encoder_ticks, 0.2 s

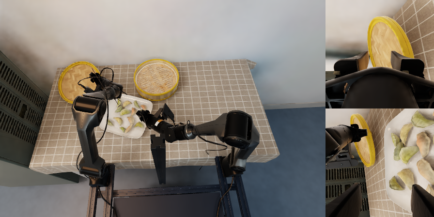R joints 69 102 -49 53 -29 44, 230 100 149, 63 63 -45, -21 -42 -88, 42. L joints -13 116 -65 -84 -52 -59, 483 355 127, 66 65 -38, -8 -44 -90, 42. Camera -167 14 936, 48 -2 -88, -6 -100 -1
2834,3211,1493,2654,1716,2553,42,1902,3370,1305,1093,1456,1374,42

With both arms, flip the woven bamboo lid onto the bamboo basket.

2837,3202,1494,2667,1720,2546,43,1866,3443,1287,1095,1448,1102,41
